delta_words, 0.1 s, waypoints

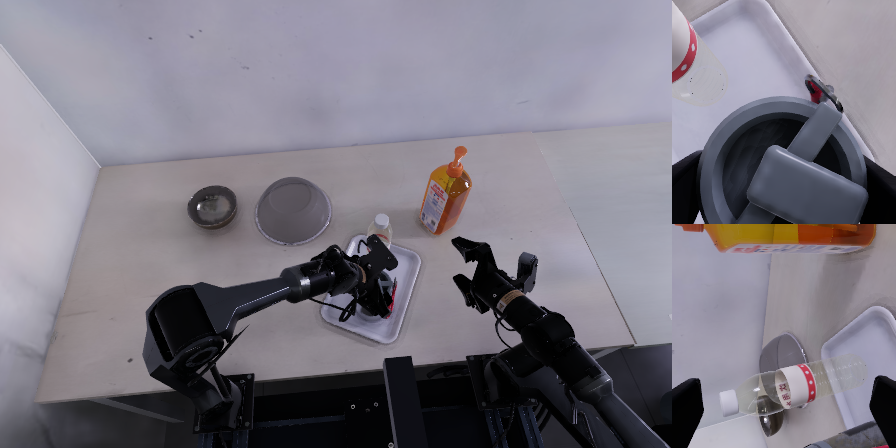R 239 734 366, -40 41 82, 18 91 -37, 99. L 61 807 341, 37 89 25, 56 0 -83, 79. Camera 937, -2 85 53, 100 3 0

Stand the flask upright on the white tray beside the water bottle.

R down 1 away 1 tipaway 0 open 1 L up 2 away 1 ccw 1 open 21
